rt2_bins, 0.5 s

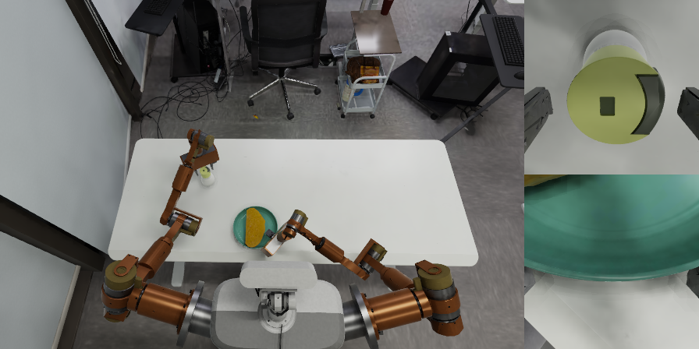R 311 10 22, 18 21 -96, 76 -65 0, 84. L 622 333 110, 0 0 -100, 46 -89 0, 66. Camera -120 17 1411, 49 3 -87, 2 -100 -2

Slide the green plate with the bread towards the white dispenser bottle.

0 142 144 128 128 128 128 1 128 128 128 128 128 128 56
